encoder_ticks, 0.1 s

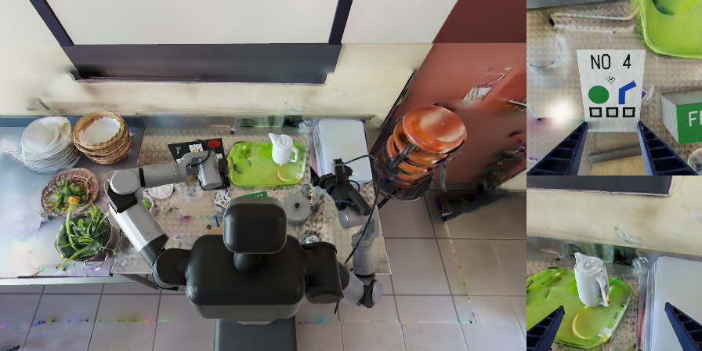R joints 3 -36 -29 -138 -60 58 -95, 438 -300 270, 92 29 -26, 30 -95 0, 103. L joints -100 65 -84 -115 86 75 9, 383 142 157, 25 3 -97, 7 -100 -1, 53. Camera -162 -31 1309, 47 -2 -88, -1 -100 2
2079,1637,1720,482,1367,2707,963,103,916,2786,1095,740,3028,2906,2154,53

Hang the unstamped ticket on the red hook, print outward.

2079,1637,1720,482,1367,2707,963,103,912,2787,1070,678,2890,2895,2051,46
